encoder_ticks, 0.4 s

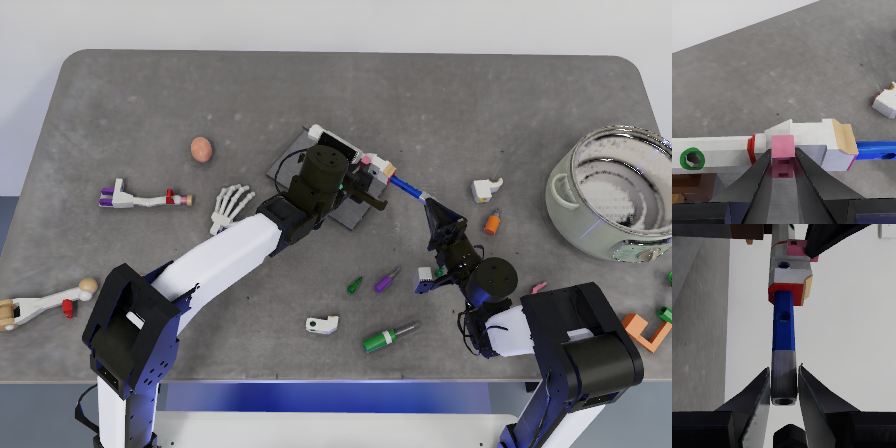R joints 13 105 24 84 -12 -91, 410 -175 144, 91 42 1, -2 2 100, 16. L joints -39 114 87 0 -4 0, 471 -54 172, 71 -50 -50, -57 -82 0, 13. Camera -1 4 928, 43 -2 -90, 0 -100 2
2194,3238,2323,3005,1911,1009,16,1605,3351,3039,2045,2004,2045,13

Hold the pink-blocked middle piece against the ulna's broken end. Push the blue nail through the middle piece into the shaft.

2203,3248,2335,3003,1920,1009,0,1605,3351,3039,2046,2003,2045,0
